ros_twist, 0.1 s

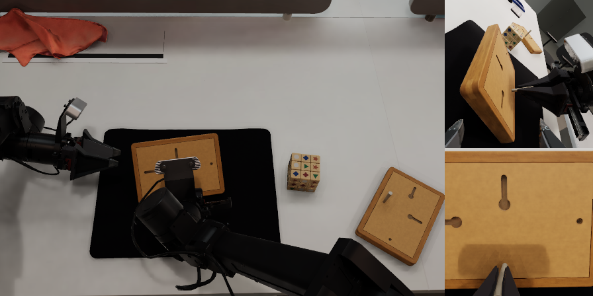R 371 25 52, 77 10 -63, 13 -99 0, 6. L 426 156 90, -4 -98 -19, -73 -10 68, 62. Camera 3 -23 857, 50 -4 -87, -2 -100 3

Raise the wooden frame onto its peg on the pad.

right_twist: {linear: {x: -0.012, y: 0.001, z: -0.002}, angular: {x: 0.02, y: -0.24, z: -0.01}}
right_gripper: {position: 0.000}
left_twist: {linear: {x: 0.000, y: 0.000, z: 0.000}, angular: {x: 0.00, y: 0.00, z: 0.00}}
left_gripper: {position: 0.062}
